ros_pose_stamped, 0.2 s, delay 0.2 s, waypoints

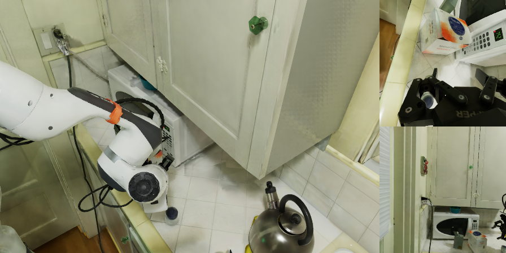R 426 -223 154, 62 35 -70, 78 -28 56, 84. Camera -120 -636 944, 67 36 -65, 47 -88 0
pose: {position: {x: 0.4265, y: -0.2234, z: 0.1541}, orientation: {x: 0.702, y: 0.598, z: 0.381, w: 0.074}}
gripper: {position: 0.0844}

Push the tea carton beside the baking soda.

pose: {position: {x: 0.4155, y: -0.2164, z: 0.1734}, orientation: {x: 0.699, y: 0.589, z: 0.399, w: 0.075}}
gripper: {position: 0.0847}
